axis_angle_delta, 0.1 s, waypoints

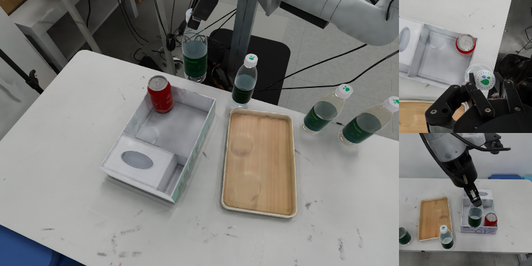R 385 -163 305, 23 -29 -93, -77 -64 1, 32. Camera 685 126 595, -34 -31 -89, -68 74 0

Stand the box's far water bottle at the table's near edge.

position: -2.6 -0.8 -1.3; rotation: 0.00 -0.13 -0.99 0.4; gripper: 2.0
